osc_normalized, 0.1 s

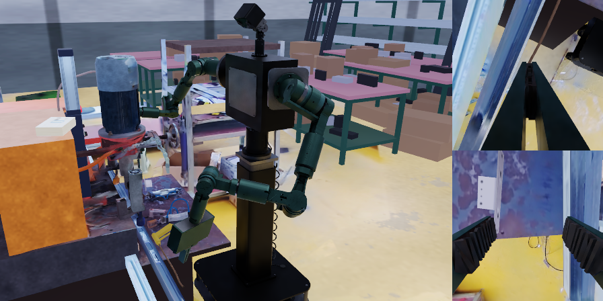R 442 -514 98, 3 26 -96, 100 -9 1, 70. L 494 395 114, 18 -26 -95, -91 -41 -6, 0. Base. Camera 865 1462 904, -42 -84 -34, -90 45 0

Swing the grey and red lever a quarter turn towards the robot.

[-0.102, 0.096, 0.001, 0.037, -0.003, -0.019, -0.74, -0.071, -0.113, 0.022, -0.092, -0.040, 0.132, 1.00, 0.000, 0.000, 0.000]
